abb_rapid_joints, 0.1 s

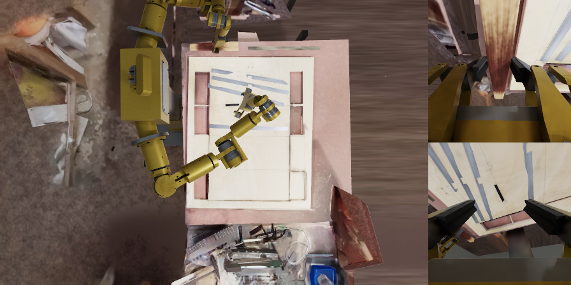R joints -17 101 76 -42 24 120 65, 386 -39 181, -20 12 -97, -41 -91 -2, 90. L joints 34 68 -41 -115 -80 125 -96, 260 313 65, -18 1 -98, -3 -100 0, 46. Camera 278 -312 2025, -2 4 -100, 100 -2 -2
T_ROB_R: MoveAbsJ [-17.1,100.8,76.1,-41.9,24.0,120.4,64.7], vmax, fine, tool0;
T_ROB_R: g_MoveTo 90.5;
T_ROB_L: MoveAbsJ [34.5,68.4,-40.5,-114.9,-80.0,125.3,-95.7], vmax, fine, tool0;
T_ROB_L: g_MoveTo 45.6;

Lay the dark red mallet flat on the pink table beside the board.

T_ROB_R: g_MoveTo 91.0;
T_ROB_L: MoveAbsJ [34.8,68.0,-40.6,-115.4,-79.8,125.3,-95.6], vmax, fine, tool0;
T_ROB_L: g_MoveTo 0.4;
